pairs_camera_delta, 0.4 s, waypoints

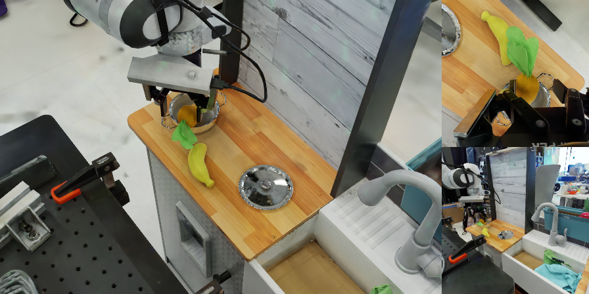R -74 -61 1057, -2 69 73, -98 -16 13, 62. Camera 853, 0 -62 -79

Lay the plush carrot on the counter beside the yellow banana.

position x=+8 y=+1 z=+15 rotation rx=+1.1 ry=-0.5 rz=-1.2 grip=-1
